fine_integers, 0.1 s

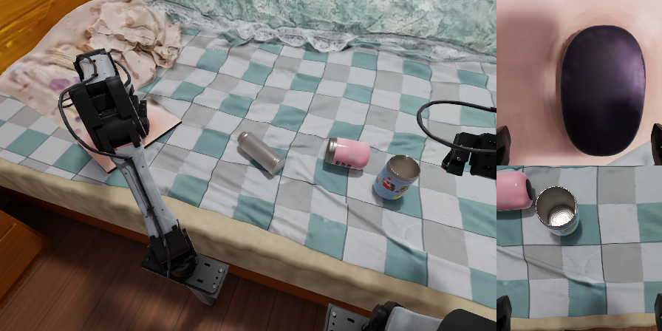R 272 -274 304, 47 1 -88, 0 -100 -1, 98. L 333 594 67, 11 10 -99, 52 -86 -3, 94. Camera -113 8 699, 54 21 -82, 35 -94 -1
27243,-27425,30393,-30405,-9,-7614,9820,33316,59358,6690,-29515,-8183,-2068,9420

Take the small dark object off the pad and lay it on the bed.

27245,-27424,30401,-30404,-9,-7618,9820,34394,58512,4950,-29519,-8693,-2489,9312
